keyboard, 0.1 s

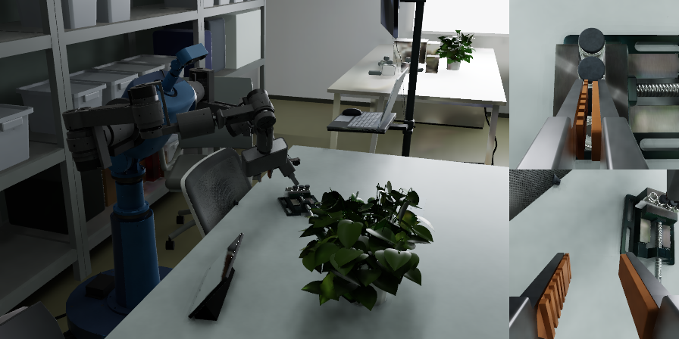R 31 631 1663, 1 80 61, 92 -25 31, 28. L 145 727 1863, 53 85 10, 18 0 -98, 3. Camera 805, 0 34 94, 100 0 0

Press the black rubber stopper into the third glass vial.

L> f1 x1
